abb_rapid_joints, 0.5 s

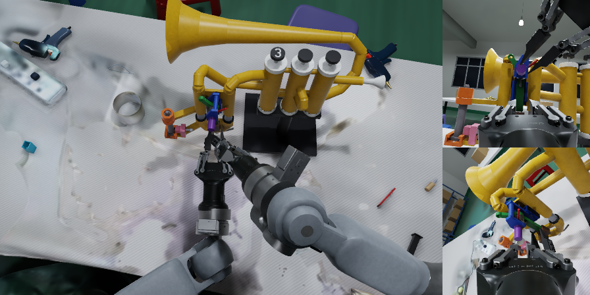R joints -23 68 -36 121 109 2 63, 453 149 295, 62 60 -51, 9 -70 -71, 15. L joints 76 -67 10 -101 -3 -23 -56, 501 159 236, 95 17 26, 15 -98 10, 24. Camera 95 58 1046, 41 9 -91, 21 -98 0
T_ROB_R: MoveAbsJ [-23.5,68.1,-35.8,121.2,109.1,2.4,63.4], vmax, fine, tool0;
T_ROB_R: g_MoveTo 15.2;
T_ROB_L: MoveAbsJ [76.4,-66.6,9.6,-101.2,-3.0,-22.9,-55.7], vmax, fine, tool0;
T_ROB_L: g_MoveTo 24.4;

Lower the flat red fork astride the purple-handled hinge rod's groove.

T_ROB_R: MoveAbsJ [-25.0,62.3,-36.0,126.7,109.5,4.5,72.6], vmax, fine, tool0;
T_ROB_R: g_MoveTo 20.0;
T_ROB_L: MoveAbsJ [83.0,-53.3,8.4,-114.4,-8.6,-14.9,-50.5], vmax, fine, tool0;
T_ROB_L: g_MoveTo 24.6;
